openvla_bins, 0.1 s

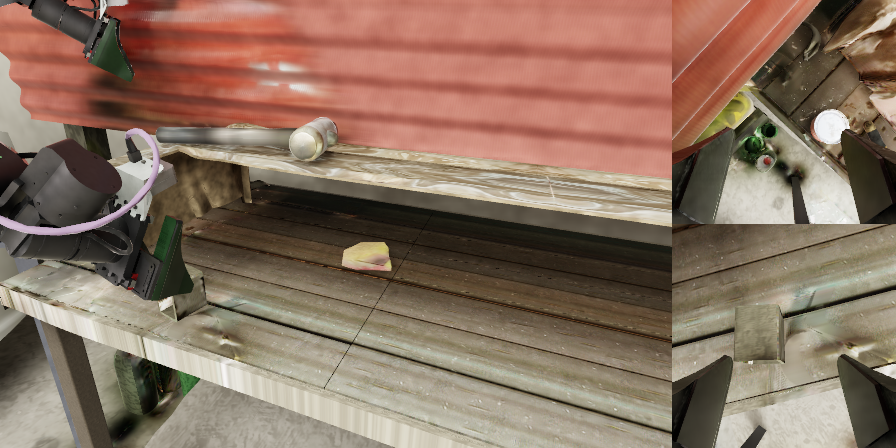R -234 63 618, 49 13 86, 80 32 -51, 86. L -460 -338 997, 79 37 49, 35 39 -85, 87. Camera 408, 0 -91 -41

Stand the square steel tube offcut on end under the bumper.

122 135 135 130 128 127 254 128 128 128 128 128 128 255
